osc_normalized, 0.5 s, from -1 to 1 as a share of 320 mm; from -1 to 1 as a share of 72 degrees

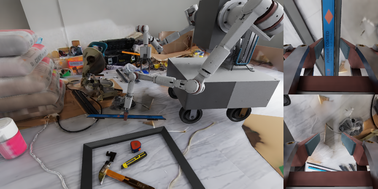R 450 -103 340, 1 9 -100, 98 -18 0, 56. L 611 194 105, 18 -3 -98, -15 -99 1, 40. Camera 551 992 733, -6 -87 -49, -100 6 0

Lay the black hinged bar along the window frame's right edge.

[0.000, 0.000, 0.000, 0.000, 0.000, 0.000, -0.48, 0.012, 0.124, -0.137, 0.007, -0.010, 0.266, 1.00]
